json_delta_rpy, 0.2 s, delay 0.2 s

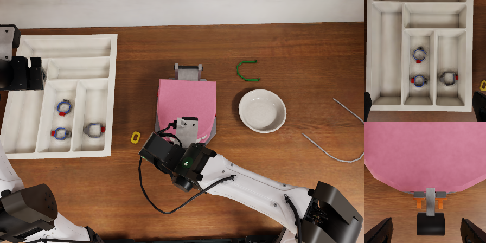R 257 12 128, 51 -3 -86, -7 -100 -1, 60. L 382 375 308, 43 1 -90, 2 -100 0, 93. Camera 32 30 906, 36 -2 -93, -3 -100 1

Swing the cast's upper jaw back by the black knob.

{"right": {"position": {"x": 0.1, "y": -0.9, "z": -6.0}, "grip": 0.64}}
